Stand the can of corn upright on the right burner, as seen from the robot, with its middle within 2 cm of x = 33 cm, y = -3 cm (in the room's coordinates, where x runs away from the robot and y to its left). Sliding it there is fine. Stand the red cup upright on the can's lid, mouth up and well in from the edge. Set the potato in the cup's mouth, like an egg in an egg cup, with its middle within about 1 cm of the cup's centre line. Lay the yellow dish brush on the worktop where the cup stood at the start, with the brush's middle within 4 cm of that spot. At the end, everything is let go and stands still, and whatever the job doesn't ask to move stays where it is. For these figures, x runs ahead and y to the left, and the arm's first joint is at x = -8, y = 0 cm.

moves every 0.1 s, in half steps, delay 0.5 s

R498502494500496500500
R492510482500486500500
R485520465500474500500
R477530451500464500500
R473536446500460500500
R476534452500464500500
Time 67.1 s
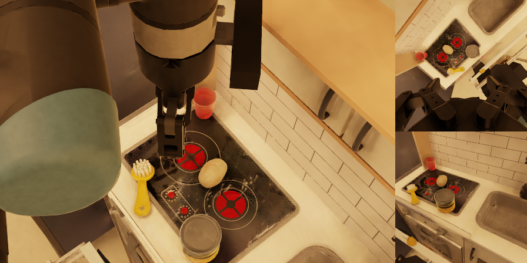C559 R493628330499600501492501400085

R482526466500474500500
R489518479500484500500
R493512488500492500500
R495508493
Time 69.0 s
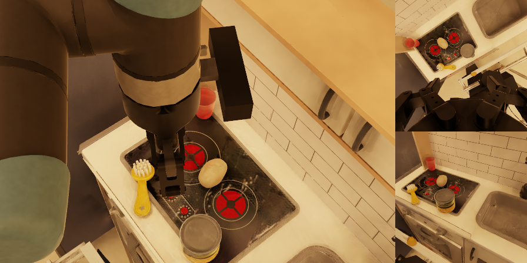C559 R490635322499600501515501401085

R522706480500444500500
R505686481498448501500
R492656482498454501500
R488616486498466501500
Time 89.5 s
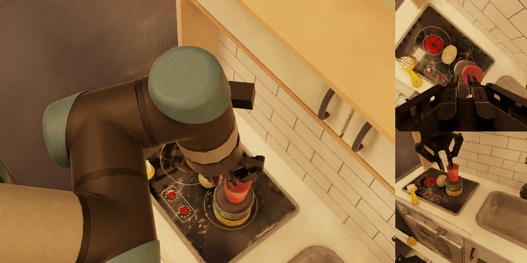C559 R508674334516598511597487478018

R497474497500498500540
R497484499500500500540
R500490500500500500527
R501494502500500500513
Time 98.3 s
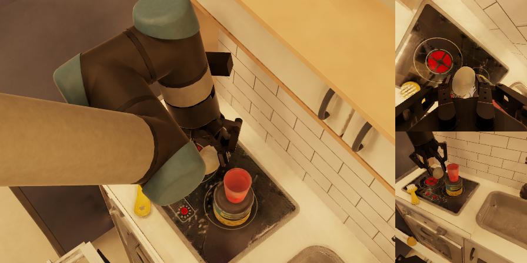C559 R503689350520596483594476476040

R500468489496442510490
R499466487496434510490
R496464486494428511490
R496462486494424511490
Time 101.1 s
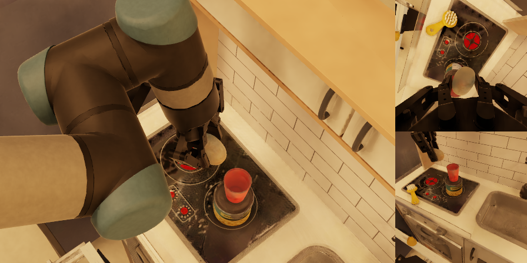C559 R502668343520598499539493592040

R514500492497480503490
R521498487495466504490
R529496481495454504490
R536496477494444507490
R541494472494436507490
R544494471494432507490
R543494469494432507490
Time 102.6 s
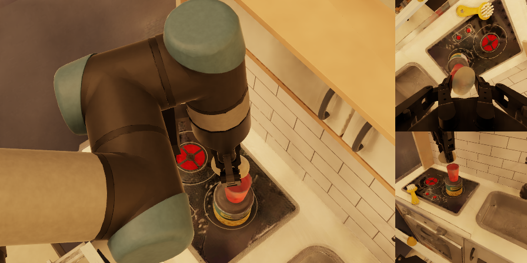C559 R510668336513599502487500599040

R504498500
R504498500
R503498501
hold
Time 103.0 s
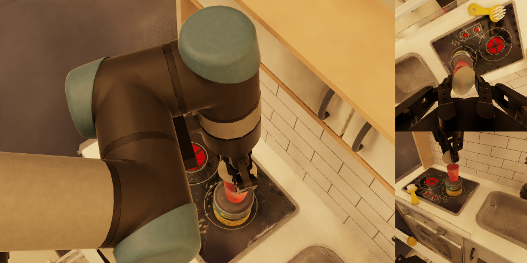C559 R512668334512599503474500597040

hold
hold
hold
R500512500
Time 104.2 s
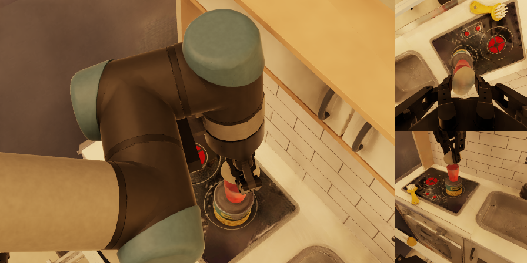C559 R513669334512599503473500596040

R497506499500500500526
R497502499500500500526
R495490498500500500526
R492478497500500500526
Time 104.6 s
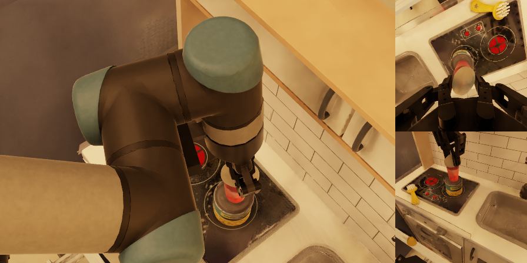C559 R513671334512599503473500596040

R488468496500500500526
R485460495500500500514
R481458495
R477458492
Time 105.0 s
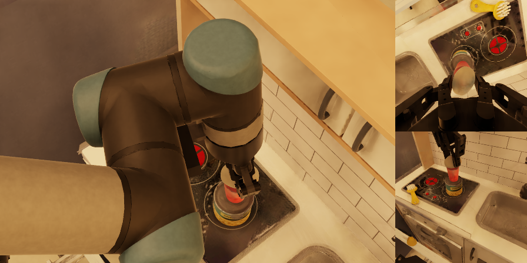C559 R513672334512599503473500596040

R481466495
R488476496
R493484499
R497490499
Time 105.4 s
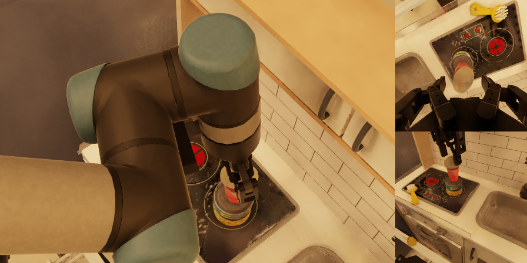C559 R512669334512599503473500596066

R499494498
R500496500
hold
hold
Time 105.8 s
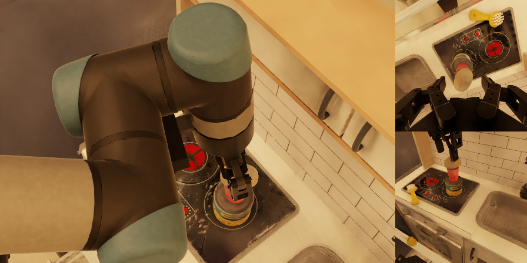C559 R510665333511599503473500596066

R471516508495484504500
R416548516486454514500
R387564519482438520500
R398558516484444518500
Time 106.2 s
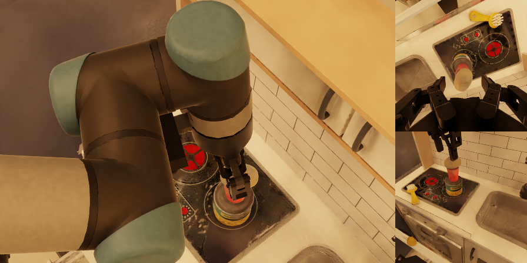C559 R509665333512599503473500596066

R424544510488460514500
R454526504493476509500
R475516502495488504500
R487510499497494503500
R491508499
R495506498
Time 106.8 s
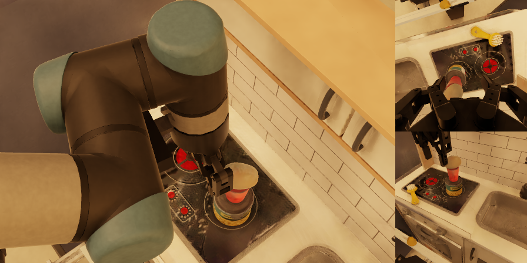C559 R499670335506600499455503589066

R497504499
hold
hold
hold
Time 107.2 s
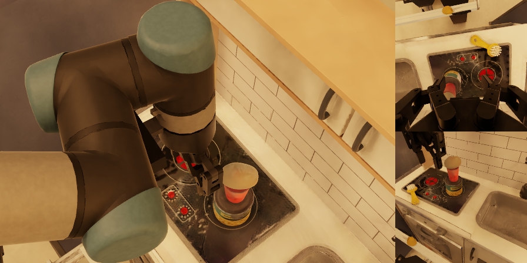C559 R496672336503600497448504585066

hold
R492510512497490503500
R466536538489462511500
R430572570480428524500
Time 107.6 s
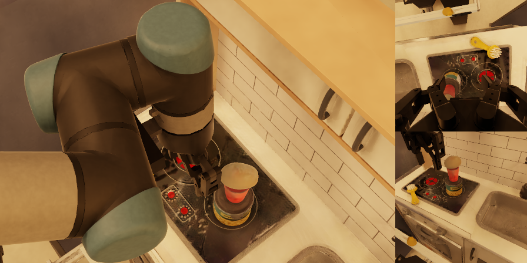C559 R495673335503600497447504585066

R394602594472396531500
R375616600467382535500
R383602583470394532500
R413574558479422522500
R445544536486452514500
R472522520492474508500
R489510511497488503500
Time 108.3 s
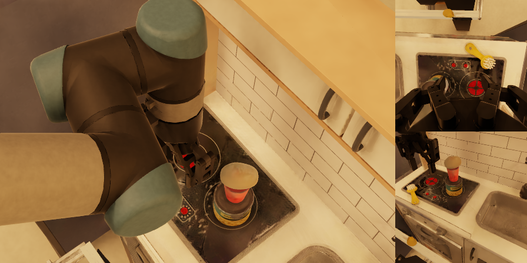C559 R488680342496599489428504569066

R496502506498494501500
R500500504
R502498504
R503498503
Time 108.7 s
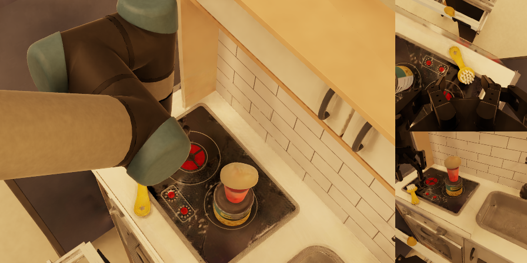C559 R476690350491597477408501539066

hold
hold
hold
hold
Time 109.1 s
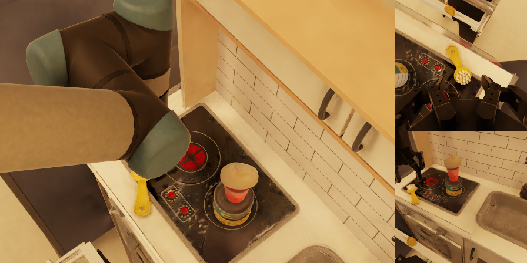C559 R475691351491596475406500535066

hold
R498510496
R498518496
R498528494
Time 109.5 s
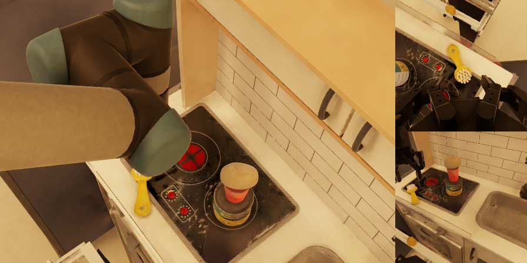C559 R475691351491596475406500535066

R495534493
R494538492
R494540490
R494538490
R495536489
R496530491
R496524491
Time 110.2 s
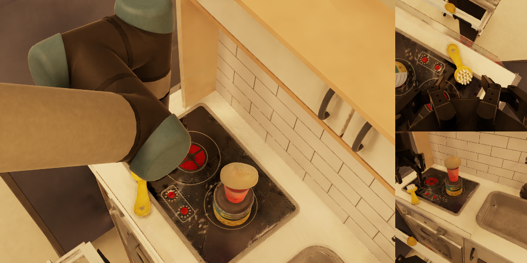C559 R475694351491597475406501535066

R495516493500500500460
R496508495500500500460
R497504497500500500460
R497502499
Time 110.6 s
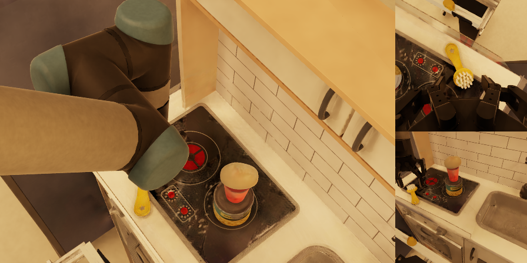C559 R475698350491597475406501535066

R497502499501500502460
R497502499501500502460
R497488497501500502463
R498478496501500502463
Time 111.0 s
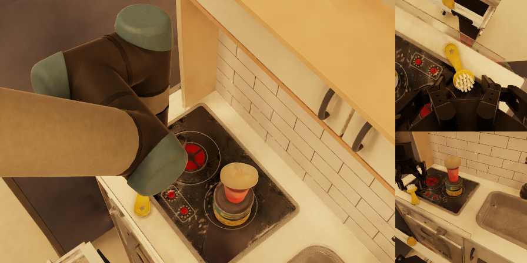C559 R474700349491597476406501535063

R498468496500500500463
R501462497
R503458497
R504458494
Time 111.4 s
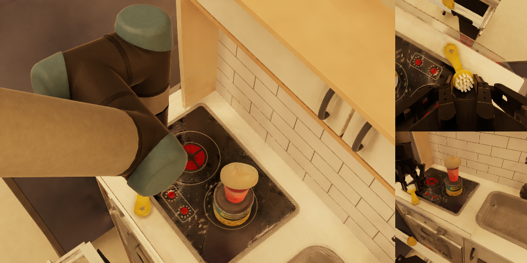C559 R474700349491597476406500535037

R508458492
R509458490
R510458487
R512460486
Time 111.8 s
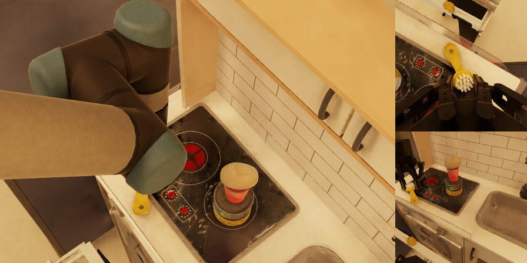C559 R474697349491597475406500535037

R513460484
R515462483
R512470486
R509480490
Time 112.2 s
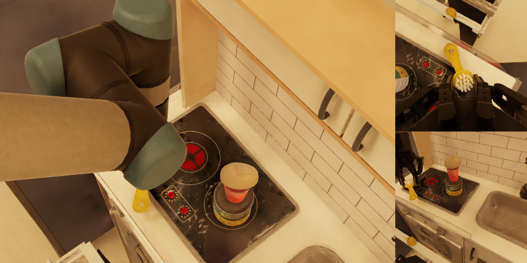C559 R475692348491596475406500535037

R504488494
R503492497
R502496499
hold
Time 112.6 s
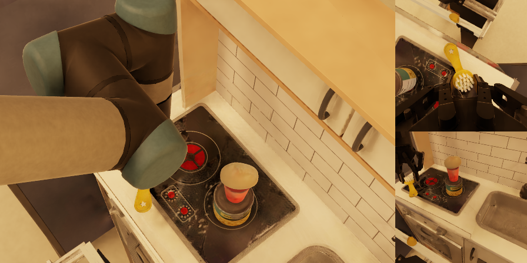C559 R476687346491596475406500535037

hold
hold
hold
hold
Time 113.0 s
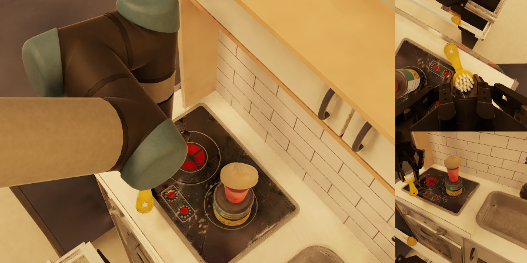C559 R477686345491597475406500535037

hold
R501500502500504500490
R501502502501508497490
R503502503501516497490
R504504505502522495490
R505504507503530492490
R506506510502538490490
R507508512504544490490
R509508511504550488490
R510510513504556488490
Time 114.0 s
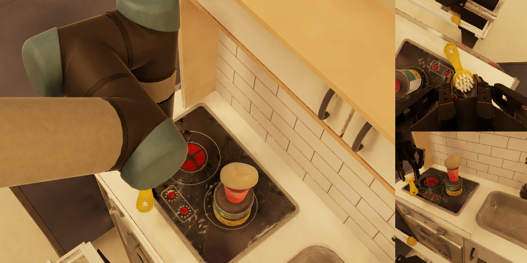C559 R477685345491597476407501538037

R510510513505562487490
R511510515505568487490
R513512516505572487490
R513512516507576486490
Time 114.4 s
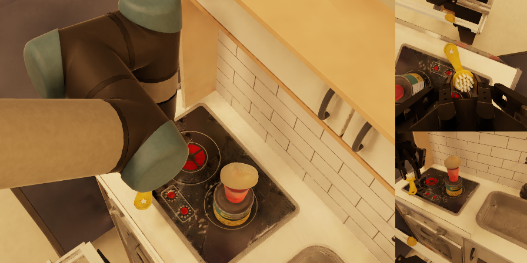C559 R479685347492597479414504551037

R516512517507580486490
R517512519508584488490
R517510519508588488490
R517510519509592490490
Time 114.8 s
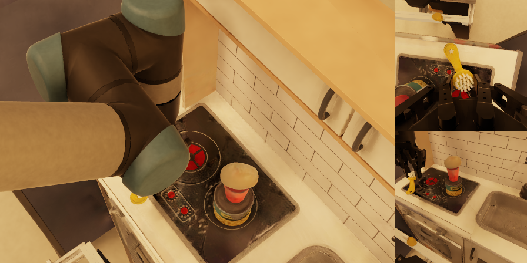C559 R480686348493598483430508571037

R517510521511594489490
R519510520511596489490
R519508520511596491490
R519508520512598493490
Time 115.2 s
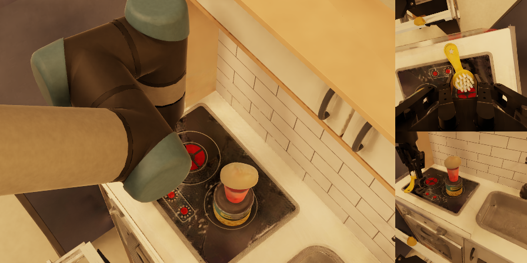C559 R483687351494599488457509590037

R521508519513598495490
R521508519514600496490
R521506519514600496490
R521506519514600498490
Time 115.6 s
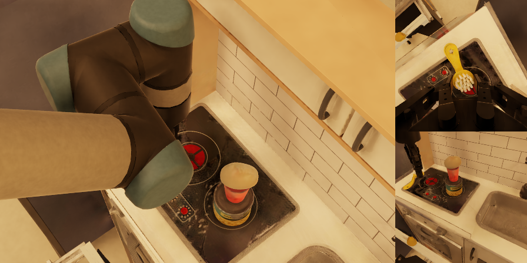C559 R485687353496600494494506600037

R521504519515598500490
R521504519513598501490
R520504518514596503490
R520504518515594505490
